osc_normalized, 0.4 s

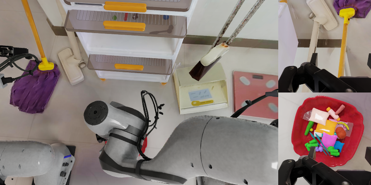R 114 74 156, -6 -7 -100, -41 91 -4, 89. L 350 440 404, 50 1 -86, -1 100 1, 89. Camera 30 -22 969, 33 2 -94, 7 -100 0

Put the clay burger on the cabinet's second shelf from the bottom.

[-0.016, 0.149, -0.241, -0.178, -0.219, 0.037, -1.00, 0.000, 0.000, 0.000, 0.000, 0.000, 0.000, -1.00]
